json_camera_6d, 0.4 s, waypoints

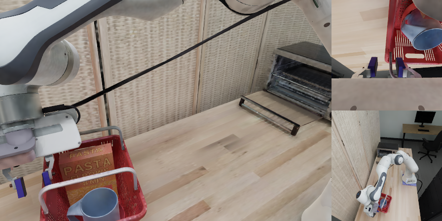R -249 145 480, 23 97 1, 91 -22 35, 35. Camera 560, 1 -86 -51
{"arm": {"position": [-0.249, 0.145, 0.480], "rotation": [-0.339, 0.071, 0.938, 0.913, -0.215, 0.347], "gripper": 0.035}}

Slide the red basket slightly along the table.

{"arm": {"position": [-0.257, 0.125, 0.518], "rotation": [-0.335, -0.323, 0.885, 0.940, -0.171, 0.294], "gripper": 0.036}}
